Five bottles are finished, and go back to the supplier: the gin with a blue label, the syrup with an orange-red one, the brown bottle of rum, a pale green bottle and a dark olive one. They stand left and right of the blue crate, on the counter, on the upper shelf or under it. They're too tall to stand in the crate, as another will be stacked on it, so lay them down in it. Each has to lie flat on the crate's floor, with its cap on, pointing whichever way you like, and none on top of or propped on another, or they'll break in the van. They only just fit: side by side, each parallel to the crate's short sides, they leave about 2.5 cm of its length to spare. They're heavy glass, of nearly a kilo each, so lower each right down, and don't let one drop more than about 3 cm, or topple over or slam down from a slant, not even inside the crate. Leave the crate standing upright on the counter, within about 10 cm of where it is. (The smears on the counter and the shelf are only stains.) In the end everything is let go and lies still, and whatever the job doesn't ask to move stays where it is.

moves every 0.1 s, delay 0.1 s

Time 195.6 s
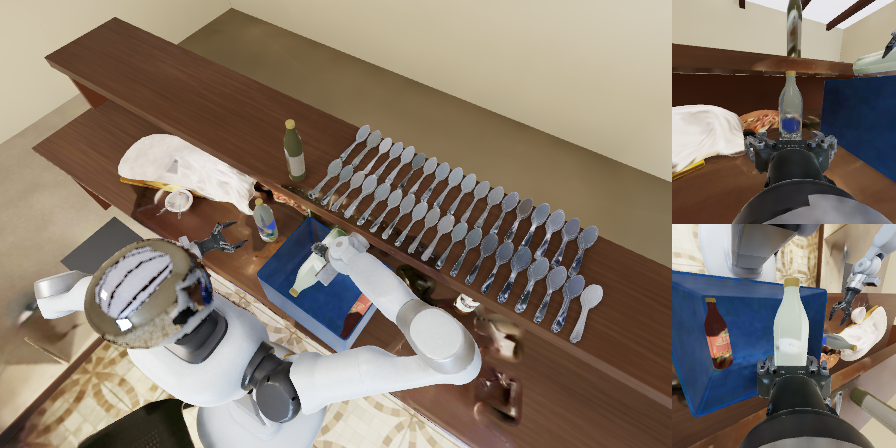C560 R493772375473588539427455552071e558662279 L411814425582517555556499417102e308741327

R500497503 L501500497
R500498502 L501500498
hold
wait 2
R498505503 L504500502
R497510506 L508501504
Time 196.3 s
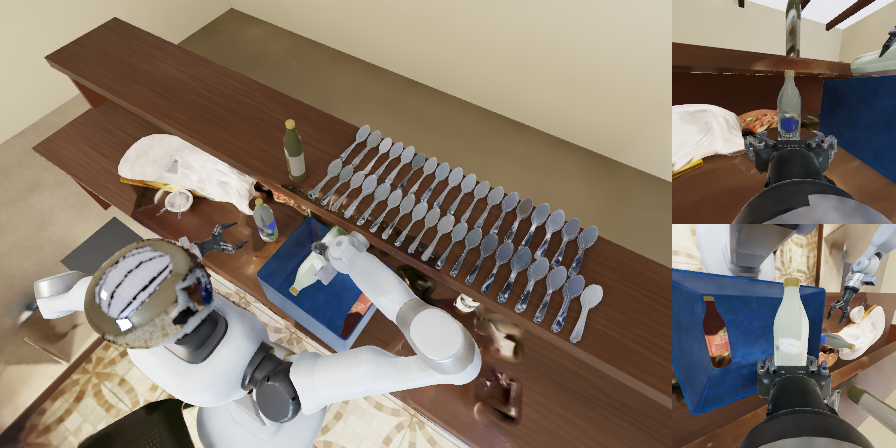C560 R493771376473587540428454551071e557663281 L412814425582518555556499417102e308742327

R491525510 L517503510e510519500
R487537513 L523505515e514526502
R480549513 L531505520
R476556514 L536506523
R473560514 L533505521500499499496
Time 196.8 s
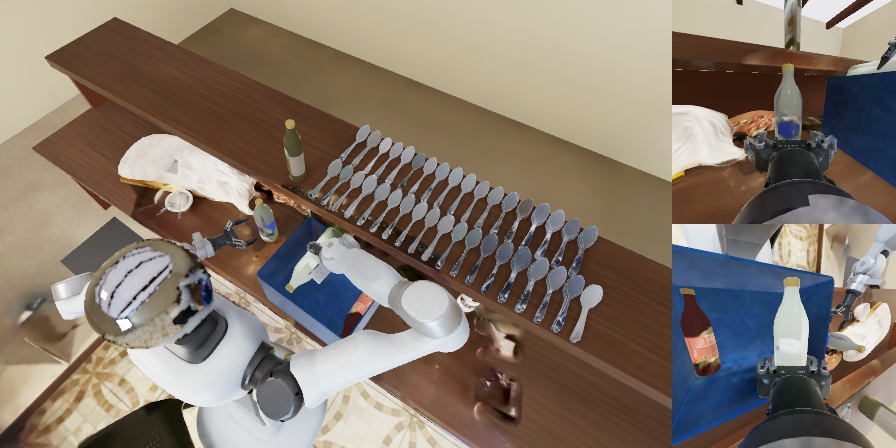C560 R488784383473587542428453551071e556667294 L422816430582518554556499417102e313751329

R473560514 L527505518
R473559514e488547546 L517506512
R474558514e487550541 L510504509
R478554511 L503504505500500501460
R481549508 L500502502500500501460
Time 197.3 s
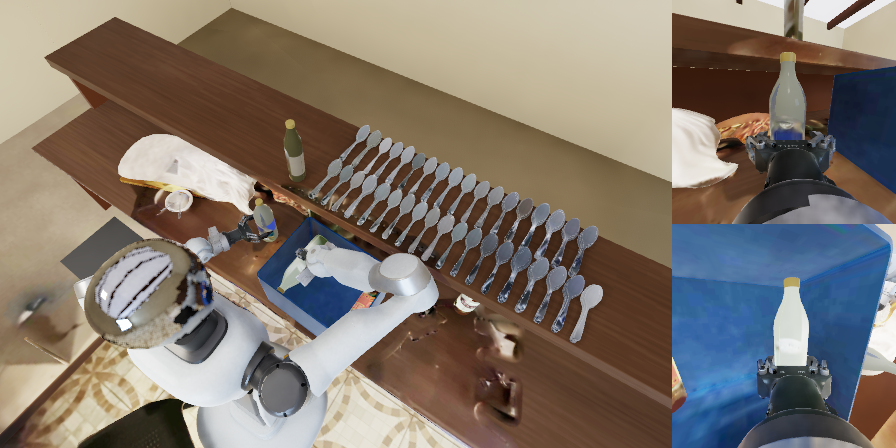C560 R476813391473587541428454552071e550688319 L435817438582517555556498417098e321760335

R487541505 L499502501500500501460
R490536502 L499501500500500500460
R493528501 L499501500500500500460
R495524498 L499501500500500500460
R495519498
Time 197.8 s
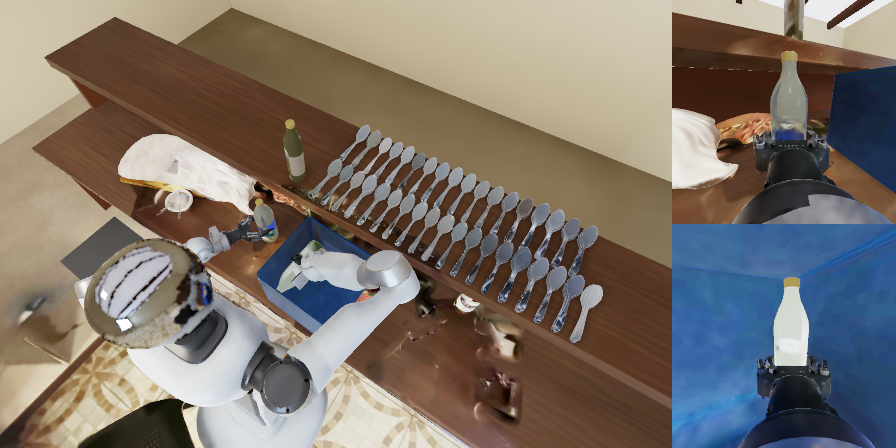C560 R470833395473587541428454552071e544703329 L435818439582517555556499417077e321761335

R495516497
R496511497
R496508497
R496505497
R496504497
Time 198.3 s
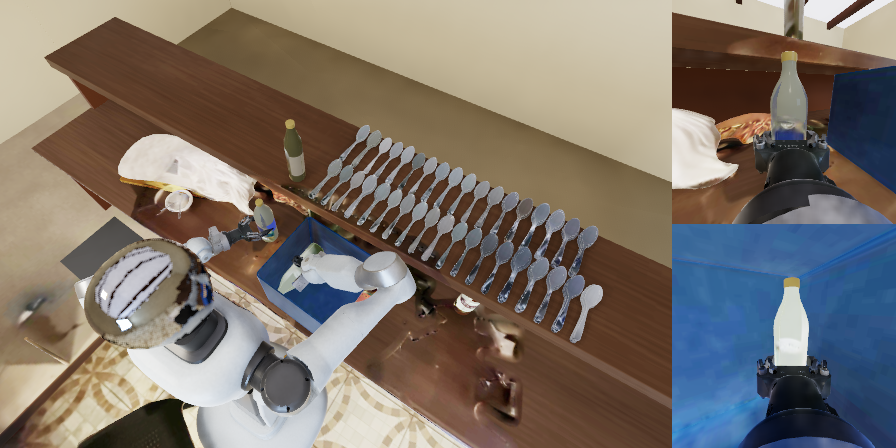C560 R469838395473587541428454552071e542707330 L435818438582517555556499417077e321760335

R496504497
R496504497
R496504497
R496504497
R496504497
R496504496
R498502498500499500514 L500497500
R501501500500500500506 L500492500
L501482497502502502490
L503471495505504503490
R500495496 L507459491509508504490
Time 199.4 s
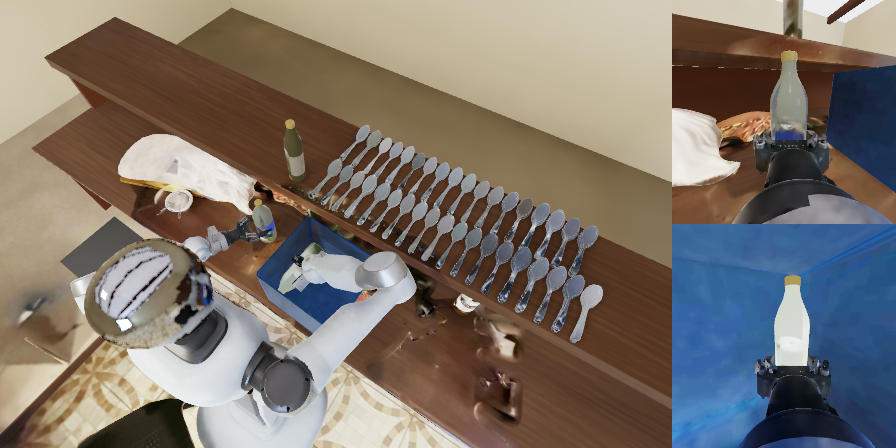C560 R470838396474587541428454552076e543707330 L434817437582521554555500416077e319757336

R502490495 L511450488513511505490
R506481489 L513450486515513506490
R510475484 L513454484514514507490
R517463480 L513456483514514507490
R520453477 L514456482515515507490e490473510
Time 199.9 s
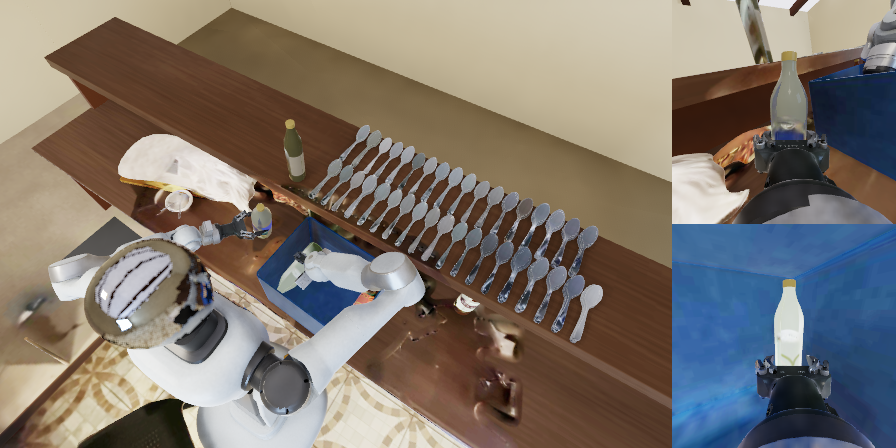C560 R474827394473586543429453551076e547698325 L435803430587526541535525410077e310742341

R521446477 L516458482514515507490e492475510
R521444476 L515459484514514507490
R522443476498499499515 L516460483514515507490
R522443477499500499515e515468445 L518463482514515506490
R521445479499500500521e513475444 L519464484514515506490
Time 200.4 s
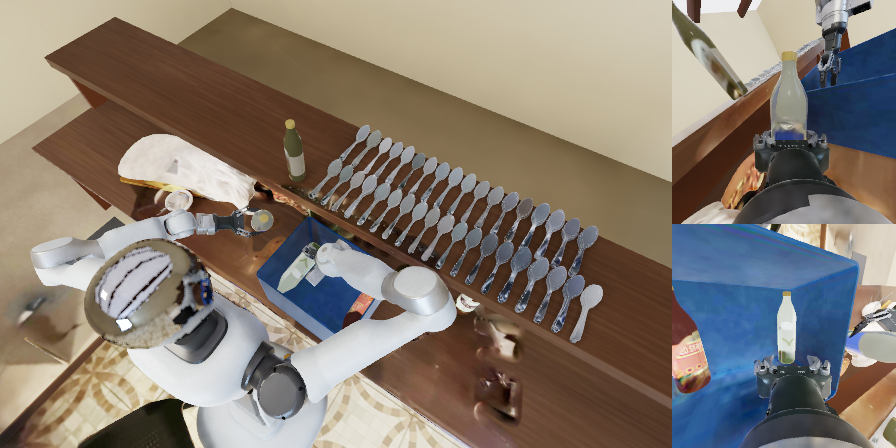C560 R486797386474587542428453552084e556677304 L439789421590536525505548413077e306728348

R519448479499500500514 L519466484514515507490
R523459482500502502508 L520467484514515507490
R524470480499504505500 L521468483513515506490
R538479474499510510500 L521470483513515506490
R548482470500514514500 L522470484514516506490
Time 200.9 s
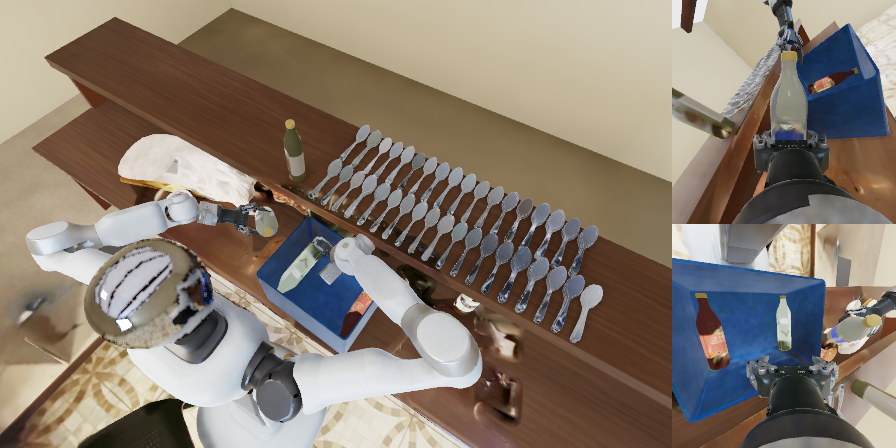C560 R498772378470585544434448554101e561671275 L445779414587548510474563427077e307719356

R555489467500518518500 L523471483514516506490
R556492468501519519500 L523473482514516506490
R557497469501520519500 L523476480513516506490
R554500470502519520500 L524477480513516506490
R551506471502519520500 L525479479513517506490
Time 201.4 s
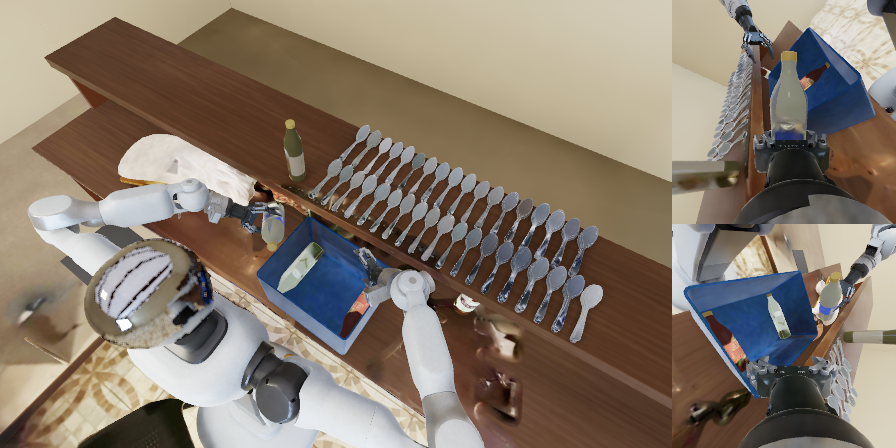C560 R525764365460571558473430567101e561692234 L454771406579561499446570453077e314704370

R551511472502519520500 L525481478513517506490
R547516474503518520500 L526483478513517506490
R547520475503519519500 L527485478513517506490
R544526475503519519500 L529488477512517505490
R542528476503519519500 L529491476511517505490
